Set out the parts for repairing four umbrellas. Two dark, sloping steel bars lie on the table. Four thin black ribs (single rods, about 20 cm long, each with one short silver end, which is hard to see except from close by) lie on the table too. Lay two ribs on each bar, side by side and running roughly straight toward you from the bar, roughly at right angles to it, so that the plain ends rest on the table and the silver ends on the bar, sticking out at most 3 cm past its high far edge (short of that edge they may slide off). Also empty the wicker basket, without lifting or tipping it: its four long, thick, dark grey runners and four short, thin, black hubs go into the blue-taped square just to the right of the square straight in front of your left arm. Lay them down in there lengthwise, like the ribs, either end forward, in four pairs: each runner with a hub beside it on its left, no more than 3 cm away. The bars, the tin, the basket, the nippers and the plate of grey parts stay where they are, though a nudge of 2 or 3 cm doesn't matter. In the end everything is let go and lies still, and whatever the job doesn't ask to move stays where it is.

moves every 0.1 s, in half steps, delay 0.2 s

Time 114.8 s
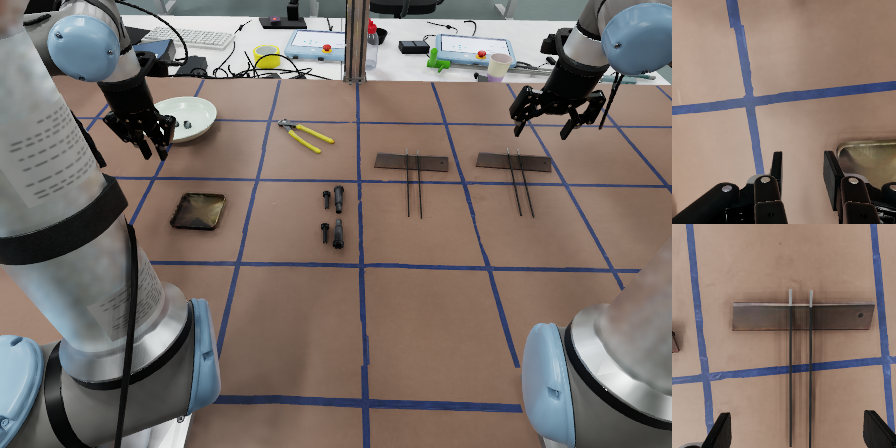C550 R609616401501599512599500489089 L403627399500600500599500487032

L246522452500508500500
L298518458500506500500
L288520442500508500500
L289520430500508500500
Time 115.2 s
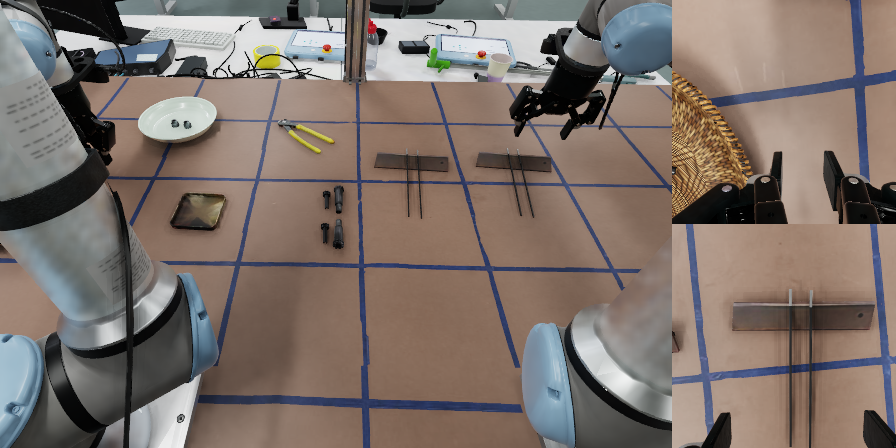C550 R609616401501599512599500489089 L373629396500600500599500483032

L289522418500508500500
L302520414500506500500
L333518419
L377514435500504500500
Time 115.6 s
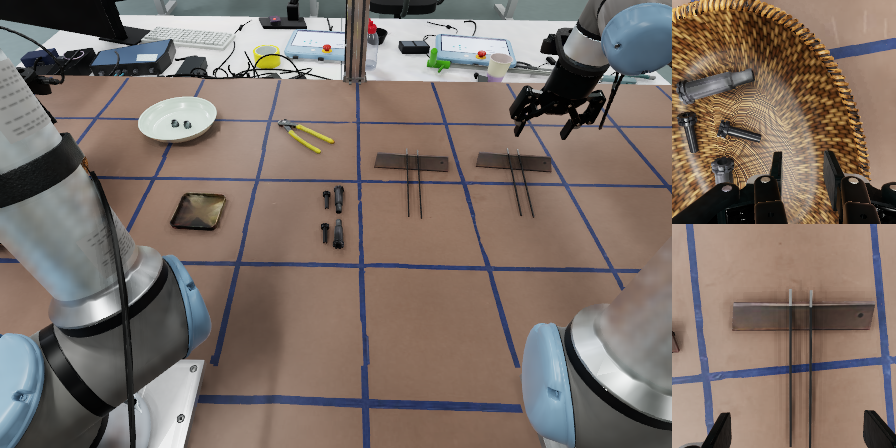C550 R609616401501599512599500489089 L348631388500600500598500480032

L420510455
L455508474
L477506487
L490504494
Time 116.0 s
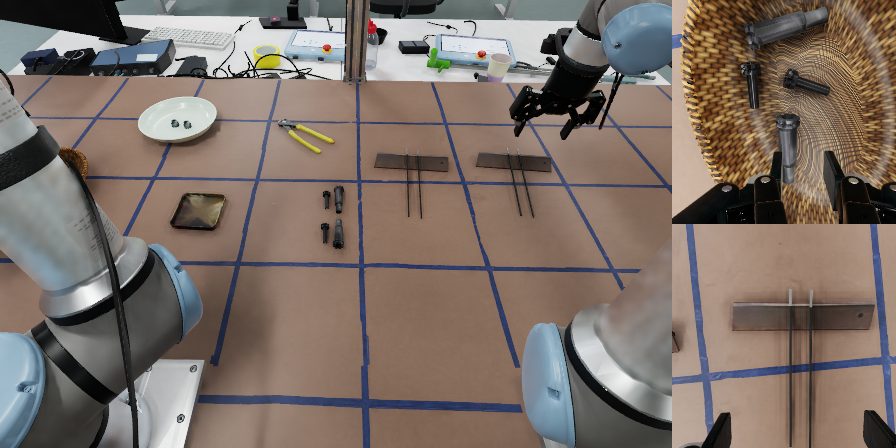C550 R609616401501599512599500489089 L334633381500600500598500479032

L496502498
hold
hold
hold
